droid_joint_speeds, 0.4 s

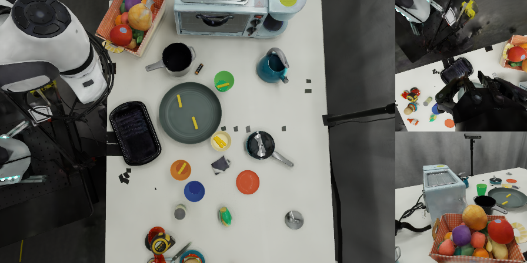R joints -8 -5 16 -132 4 117 40, 442 71 290, -19 2 -98, 55 83 -9, 34. Camera 657 -183 938, 3 7 -100, 95 -32 0

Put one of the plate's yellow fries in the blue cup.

[-0.06, 0.41, -0.08, 0.28, 0.09, 0.11, 0.24, 0.61]
